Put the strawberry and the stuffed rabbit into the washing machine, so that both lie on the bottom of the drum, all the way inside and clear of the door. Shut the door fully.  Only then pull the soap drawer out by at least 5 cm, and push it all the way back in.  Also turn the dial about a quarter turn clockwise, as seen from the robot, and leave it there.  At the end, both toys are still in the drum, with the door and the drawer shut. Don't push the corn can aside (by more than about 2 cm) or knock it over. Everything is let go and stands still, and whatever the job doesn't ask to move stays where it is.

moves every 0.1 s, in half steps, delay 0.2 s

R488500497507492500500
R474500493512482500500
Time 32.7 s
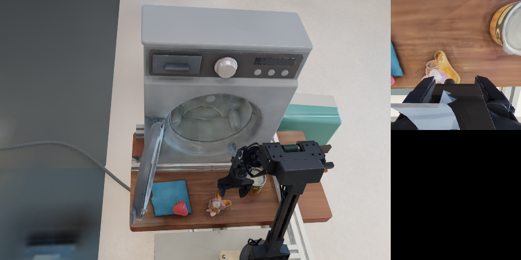C552 R551713361497600493400497492049

R458500487517472499500
R449500484522464500500
R443500482525462502500
R441500481524462503500
R439500480523462505500
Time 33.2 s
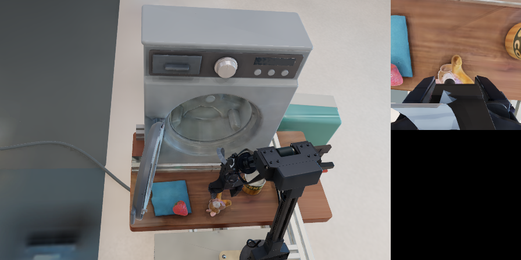C552 R541714361496599511404499472049

R438498482522462507500
R439500480521462509500
R440500478522464510500
R446502477518468509500
R454502480513472506500
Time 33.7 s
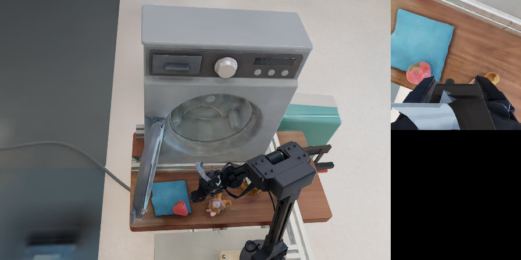C552 R528713359484595528414501449049

R461504482510476506500
R479504484505484503500
R484504485503488502500
R481500488505488503500
R481502488503488502500
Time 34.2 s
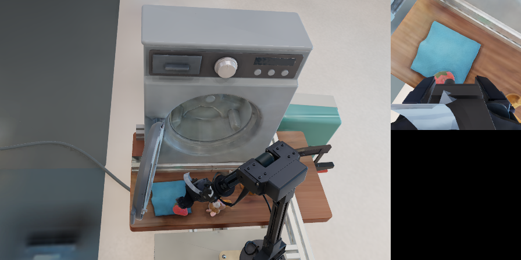C552 R520713358474590535422502438049

R484502488503490502500
R484502488503488502500
R486502489503488502500
R486502489503490502500
R490502489502492501500
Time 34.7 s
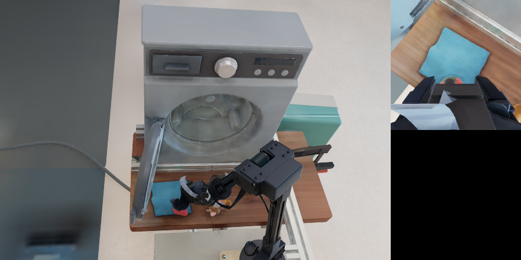C552 R516713357469588537426502433049

R495502490501494498500
R498502492
R498502492
R498502492
R498500492
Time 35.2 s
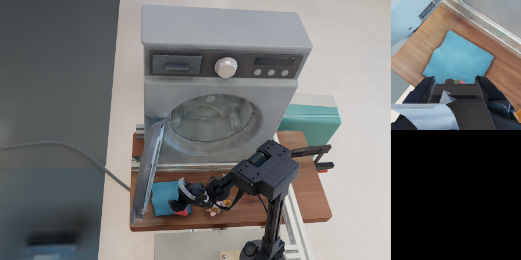C552 R515713357467587537427502432049

R499500494
hold
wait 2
R500512500498496499500
R502524501499496497500
R502534504502496497500
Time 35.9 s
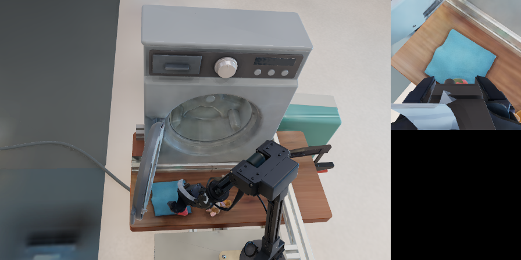C552 R514714356467587536429503430049

R501534506
R501532506501498498500
R498518506
R497514508502498501500
R495512508
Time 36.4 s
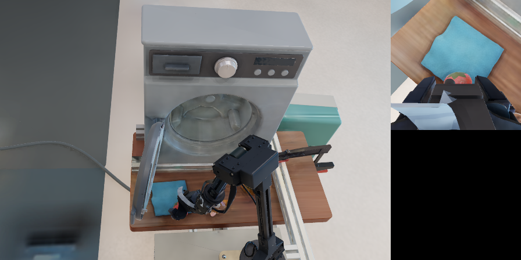C552 R515722355469589535431504427049

R495514508503498499500
R497514508
R496514509503498502500
R496512509
R497510508
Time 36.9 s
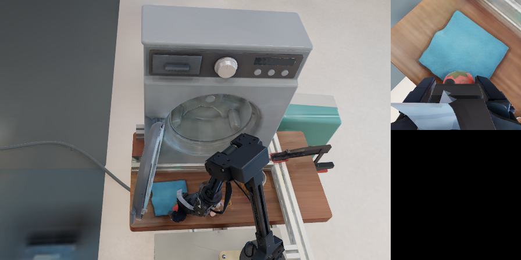C552 R515725355468588535433505426049

R496504509502500501492
R496500509502500501492
R496498509503500502484
R496500509503500502484
R497500508502500501484
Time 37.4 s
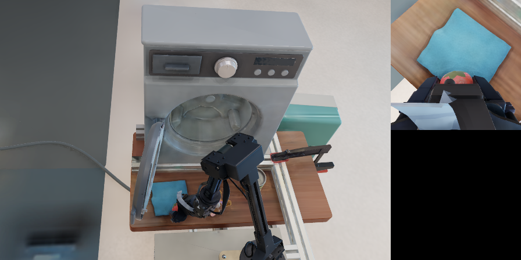C552 R515726355468588535433506426040

R498500506500500500492
R499500502500500500492
R499500502500500500492
hold
hold
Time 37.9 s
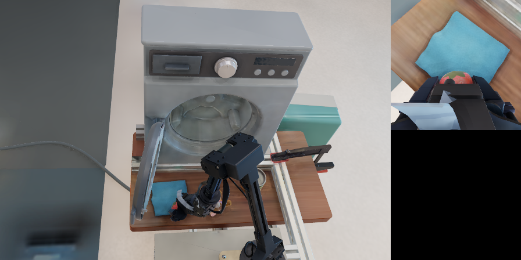C552 R514726356467587536433506426039

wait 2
R501480498
R502462497
R509438508504504500490
R517424518508508503490
R530424543509518504490
R538430563509526504490
R543446566506526502490
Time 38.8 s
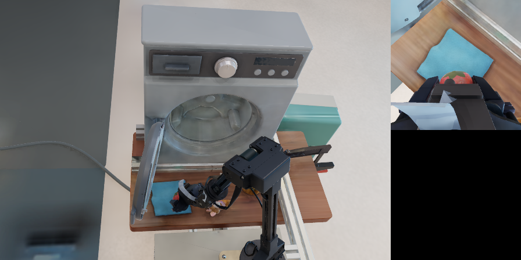C552 R516713361468586541431508429039

R536452566508524503490
R537458561506522502490
R525474540503516502490
R520476543504514500490
R522476555501514498490
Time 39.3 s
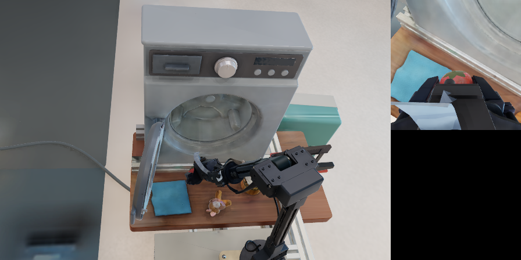C552 R526702375477584550418511443039

R523470567503516499490
R522476569501514498490
R518482571498514499490
R515488569497512498490
R510496570497508498490
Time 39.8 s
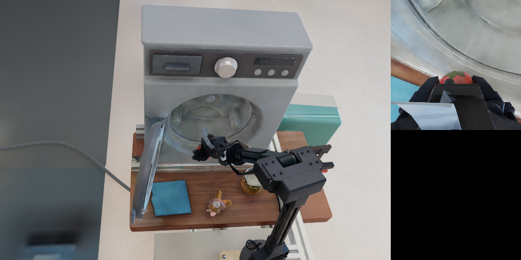C552 R530696390483583554413513452039

R504504571498506499490
R502508563497506501490
R504516550496506500490
R500518540
R498518532
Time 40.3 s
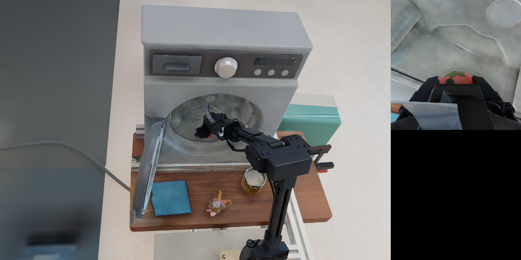C552 R531695407487583554411514456039

R498516525497504501490
R499510516
R498512511
R499512509
R501512510
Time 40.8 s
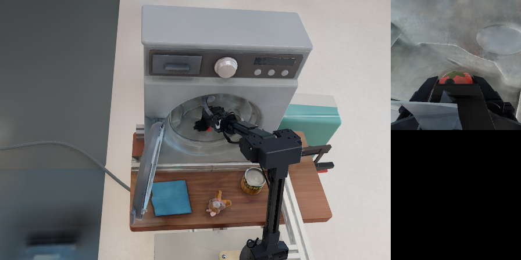C552 R531699413487584553411514457039

R499512509
R499512509
R500514507
R498510503
R500506500497502501514
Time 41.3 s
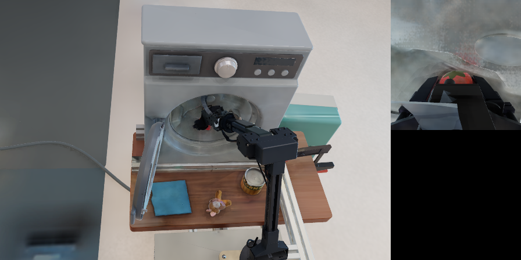C552 R531701416488583554410514458039

R499506497497500501510
R500508496497500501507
R498504496
hold
hold
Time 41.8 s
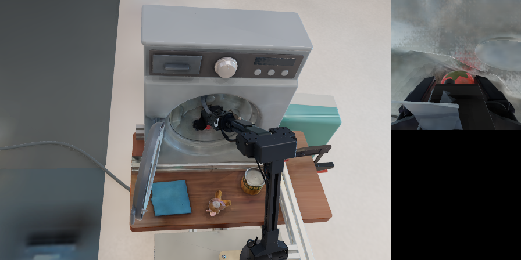C552 R531701416488584553411514457048

hold
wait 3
R502488489
R505478482
R508460469
R510442459498500499500
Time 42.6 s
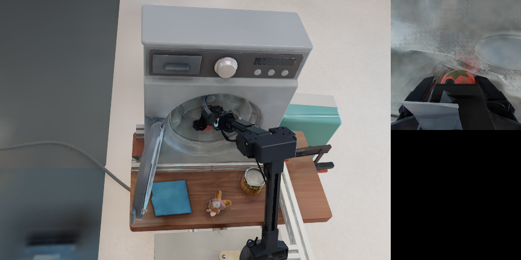C552 R531701415488584552410513458048

R508444446495498497500
R509454437493494496500
R507466441493494496500
R507474438492492495500
R507480431488490492500
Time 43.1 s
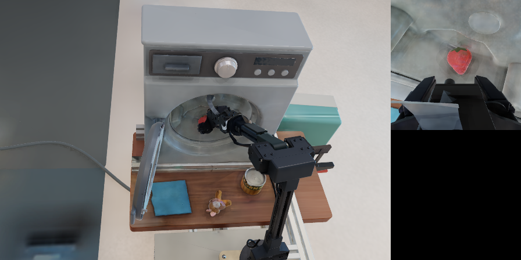C552 R534690402489587548411512457048

R507482426488490492500
R505492425485488490500
R508504424479488489500
R505508451485492493500
R508520462484492492494
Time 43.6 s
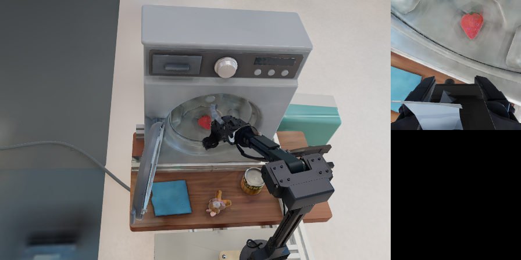C552 R537689385492594533414511450048

R511536457474492488494
R515554455464494486491
R516562460462496485494
R511542476478496490500
R509534482481496493495
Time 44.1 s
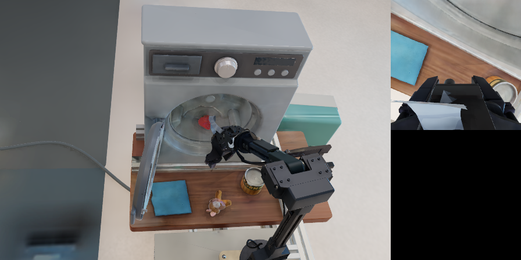C552 R540698375499599511417505445038

R512538481477496492495
R513538480475498491500
R508524488484498495500
R504516493491498496494
R504516493489498495494
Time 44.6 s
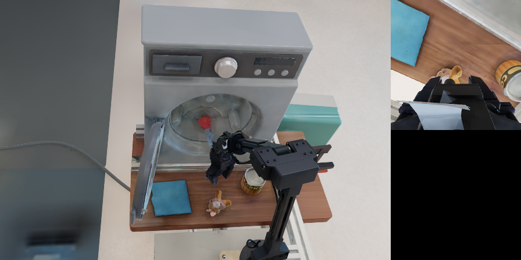C552 R542707369505600492418499442033

R507518493489498495500
R505516496491498496500
R506512499492498497500
R506512499494498498500
R504510498495498497500
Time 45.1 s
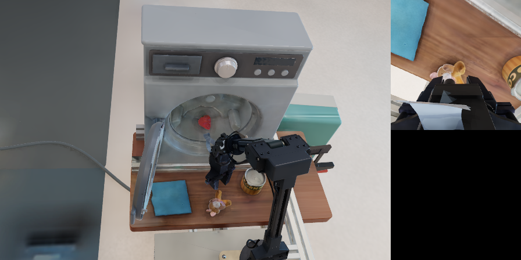C552 R542711367507598483419496442028

R505510496493498496500
R504506500495498497500
R501504503
hold
R501500503
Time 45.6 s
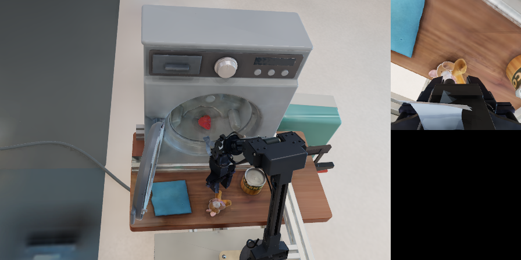C552 R543713366509597479419495442028

R501498506
R501498506
hold
hold
hold
R503512502502502501500
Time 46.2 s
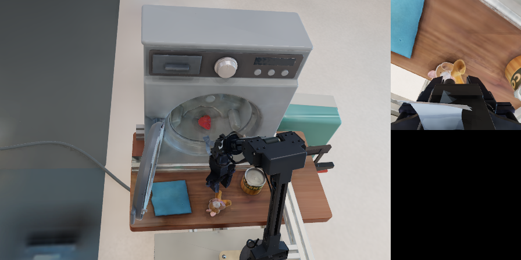C552 R543713366509597479419495442028

R507526504
R509538501
R507540497
R503534495
R503520495
R503516495
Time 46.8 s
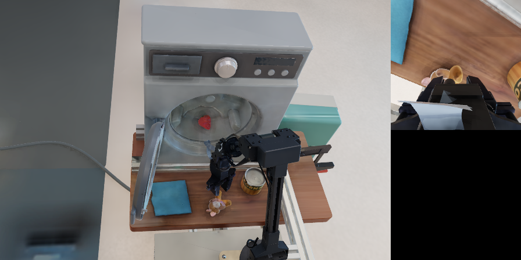C552 R544720367509597479418495443028

R502518497
R503520492
R503518492
R503516492
R502516494
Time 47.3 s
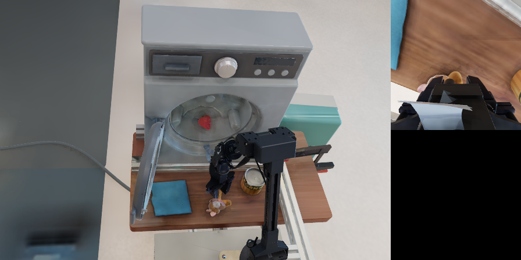C552 R545723366509597480418496443028

R503514492
R502510494500502500495
R502506494500500500495
R502504494498500499492
R500502496500500500492
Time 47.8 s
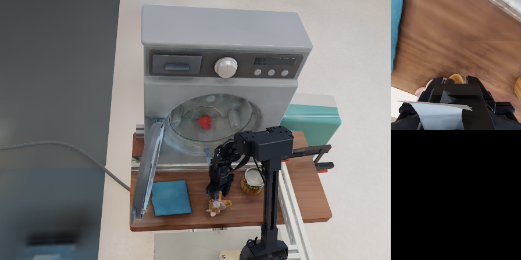C552 R545725366509597479418496443023

R502502497500500500492
R502502497500500500492
R502502497500500500494
R501502498500500500495
R500502500500500500495
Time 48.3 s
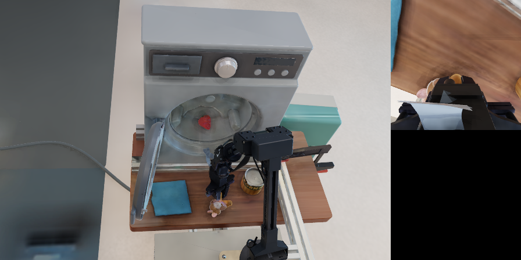C552 R545726366509597479418495443011

R500500500500500500495
R500500500500500500495
R500500500500500500506
hold
hold
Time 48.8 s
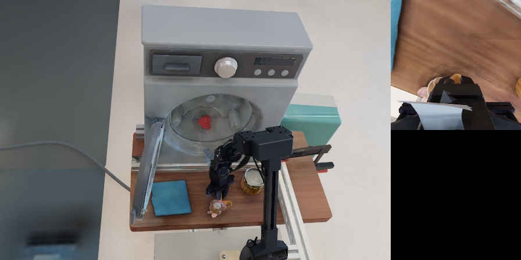C552 R545726366509597479418495443010

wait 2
R497482505502500501500
R492464509503498502500
R490452508512502503500
R490440508521508504500
R493442503527512506506
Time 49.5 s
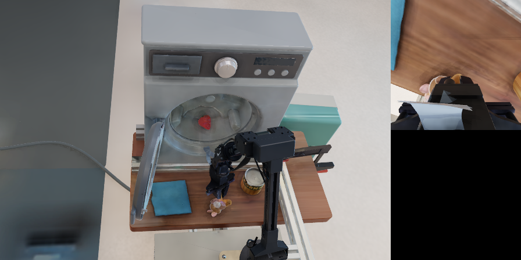C552 R545722367508598482418497443008

R496448502532516509500
R497450501536518511500
R500450500536518511500
R493450503536516514500
R491450506536516514500
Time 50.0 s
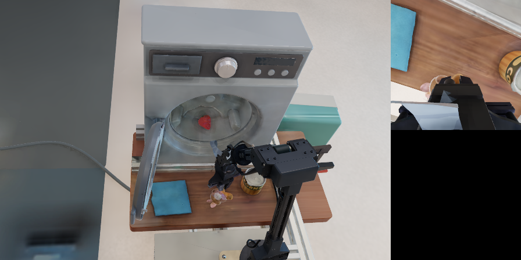C552 R545709367501600508410504456008

R484450511537512517500
R478450512536510518500
R473450516535508520500
R468450517536506521500
R468456524531510522500
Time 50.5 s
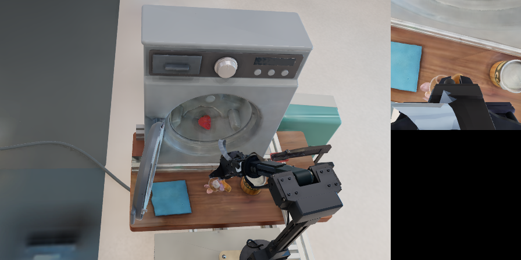C552 R542698370490592538405503469008

R467460529528510523500
R470470543525512523500
R471476553524516525500
R472486563522518528500
R472494570519518529500
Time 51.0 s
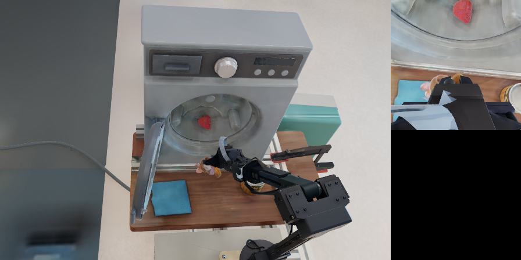C552 R536690378480576562402491480008

R475498572519516526500
R476500575518516528500
R484500547510510518500
R486502548510508514500
R486498560516512520500
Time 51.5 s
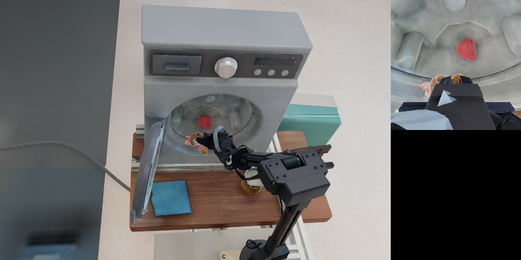C552 R530690394474561575405470491008

R489500547511508516500
R494506539503506509500
R495504542505506508500
R495504542506506509500
R497504534506504506500
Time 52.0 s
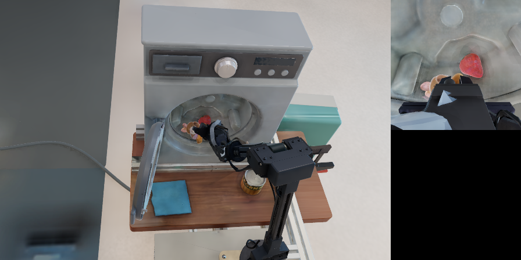C552 R528691404473552581408461494007

R498500522
R498500518
R498502518
R498504518
R496504517502502501500
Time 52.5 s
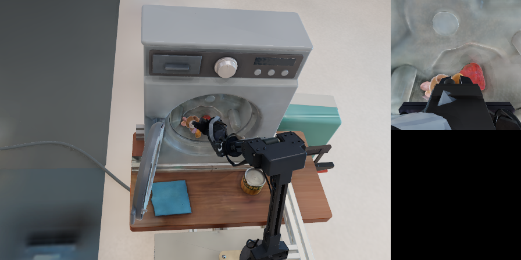C552 R528693409474550583409458496007

R495504516
R493506515
R494506510
R494504506500500500540
R493502503500500500540
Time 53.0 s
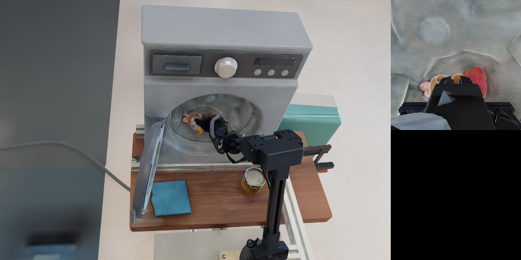C552 R530695413475549584409458498014

R492498502500498500528
R496498502499500502509
hold
R503500502
hold
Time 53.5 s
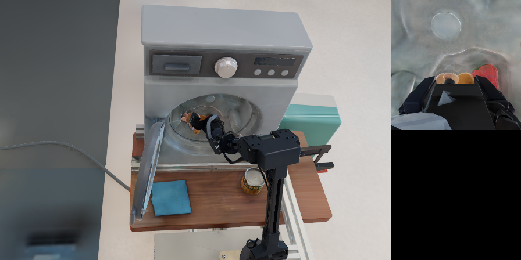C552 R527694412473548584409458495047

hold
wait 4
R503490502
R508478503
R511462498502504501500
R513452494
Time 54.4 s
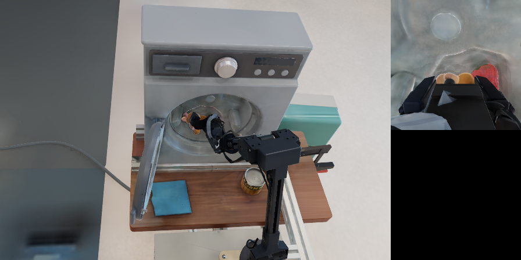C552 R528693412474550583409458497047

R501452465504498500500
R494458439503492499500
R491474447501492498500
R494462439499492497500
R495446419497492498500
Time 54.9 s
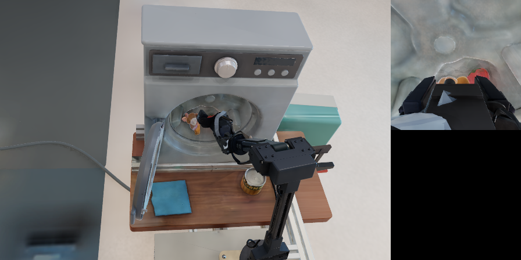C552 R532685406476549584410457499048

R492426405500490500500
R491416406504488500500
R480416409508484503500
R471416412509478504500
R451420417509472504500
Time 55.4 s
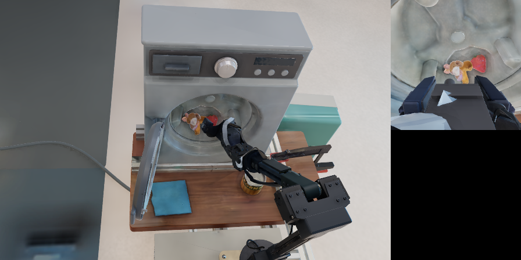C552 R532670387472552580409458495048

R441420417509466504500
R430420420508462505500
R425420421507460504500
R421418423507458504500
R421420423505456503500
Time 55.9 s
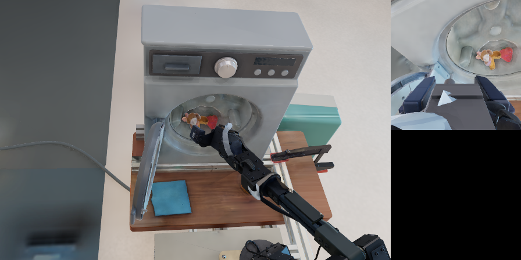C552 R519654368453551572413457474048

R424436437500460500500
R427450451497466498500
R437464462494472494500
R432478468492474490500
R424484475490476486500
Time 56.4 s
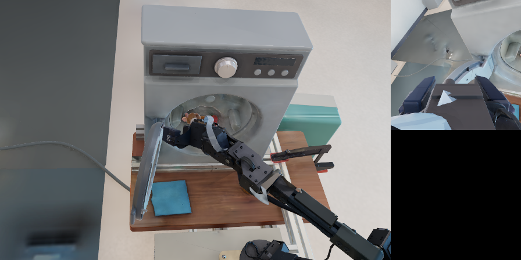C552 R503640356437554555423458453048

R424488477490476486500
R423496484490480486500
R421504490489482484500
R423506491491484485500
R430518491489486481500
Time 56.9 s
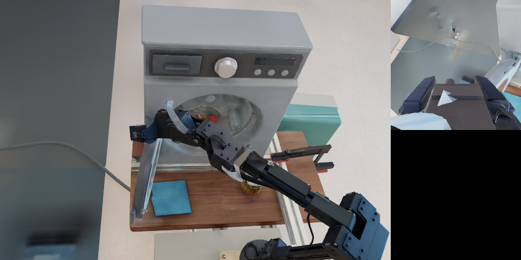C552 R485638354439569538424463446048

R438526489487486475500
R459518490491490485500
R475526487491492485500
R487534487490494482500
R487530487490494482500
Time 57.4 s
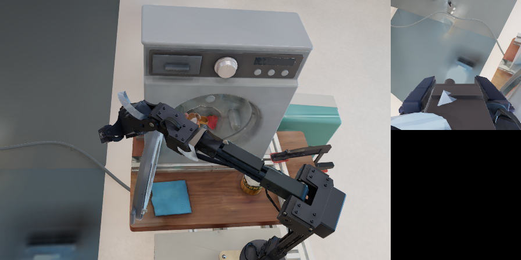C552 R476644354449581528422470446048

R490528486491494485500
R490520486495496490500
R491514487497496491500
R493512486495494492500
R491512487497494493500
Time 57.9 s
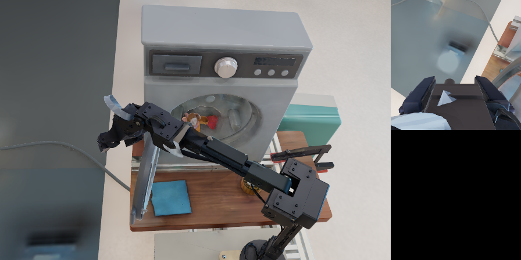C552 R476651353461590520419477447048

R495510490499496494500
R493512488497496493500
R493508488498494496500
R492502490
R493498488
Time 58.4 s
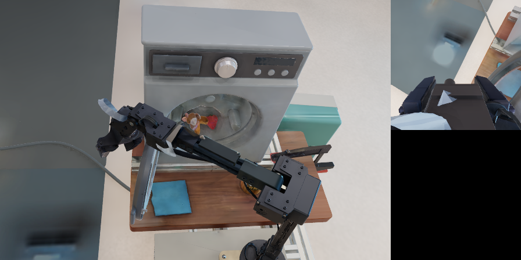C552 R476654353467593517417480448048

R493496488
R493498488
R493498488
R495496492
R498496496
hold
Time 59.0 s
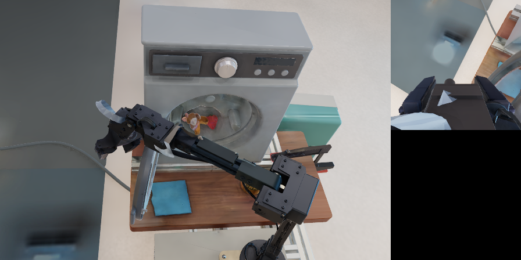C552 R475654352467593517418480447048

hold
R513500499
R528502497501500498500
R552504493502500497500
R568502487504496498500
R550500492
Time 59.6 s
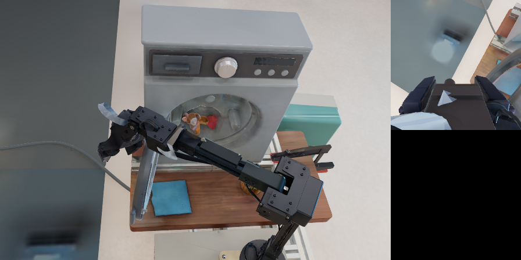C552 R480655349468593516420482443048

R554500497506500499500
R567502496507498500500
R573504494506498499500
R572500503508502503500
R575502510513506506500
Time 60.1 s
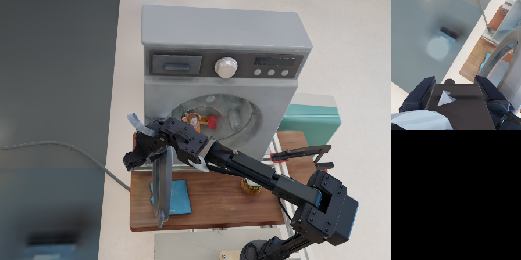C552 R493654347468593519422485439048

R573502511513508506500
R574502519516512508500
R575500527521516511500
R569502525520516510500
R567502533521520509500
